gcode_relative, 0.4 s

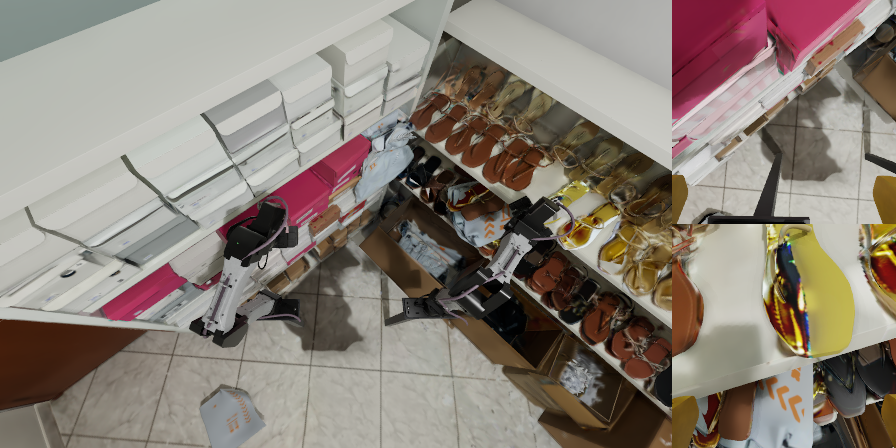R 278 -634 429, 47 -69 -54, -87 -46 -17, 93. L 200 253 480, 48 2 -88, 0 -100 -2, 94. Camera -121 64 1276, 41 0 -91, -1 -100 0

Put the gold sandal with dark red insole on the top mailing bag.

T1 G91 G1 X20.0 Y-43.7 Z4.6 A-2.4 B3.1 C1.6 S93.8
